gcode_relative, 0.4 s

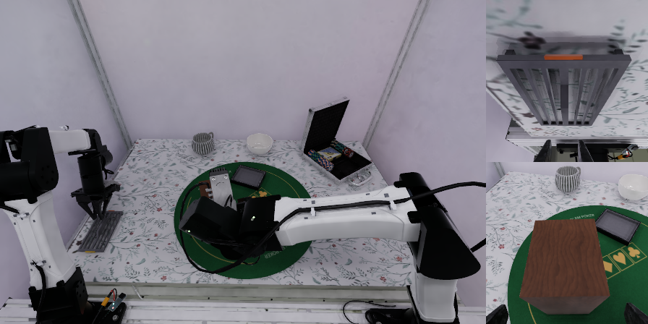R 203 66 189, 83 25 -50, 28 -96 -1, 95. L 264 471 58, -45 0 -89, 0 -100 0, 21. Camera -167 -1 655, 76 2 -65, 2 -100 0

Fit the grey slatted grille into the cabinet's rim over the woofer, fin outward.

T1 G91 G1 X0.8 Y0.0 Z-0.1 A0.0 B0.0 C0.0 S94.6
T2 G91 G1 X0.0 Y0.0 Z0.0 A0.0 B0.0 C0.0 S20.7
